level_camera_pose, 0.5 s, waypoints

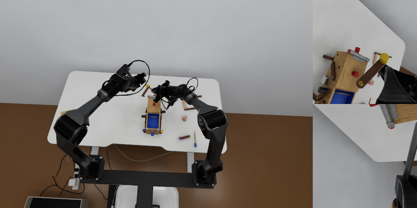R 8 916 567, -60 66 45, -51 12 -85, 6. L -62 818 559, 42 73 53, 72 -63 29, 37. Camera 1200, 2 89 46, 100 -2 0
R502729392440566545449512415006 L484704390542573553572437529037

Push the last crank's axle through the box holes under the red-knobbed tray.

R502726394440564547448513416000 L484706390541574553574439528037
